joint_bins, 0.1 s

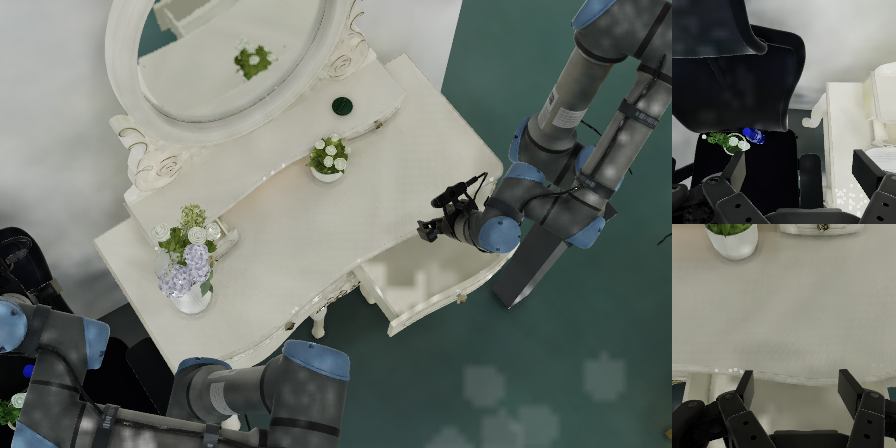R joints 22 -78 -138 -70 57 116, 155 -211 265, 59 -1 -81, 0 -100 1, 73. L joints -44 -54 -111 -85 71 41, 371 630 566, 46 1 -89, 2 -100 0, 88. Camera -274 375 1902, 31 -22 -93, -57 -82 0

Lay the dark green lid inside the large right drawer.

111 128 132 137 128 107 211 128 128 128 128 128 128 255
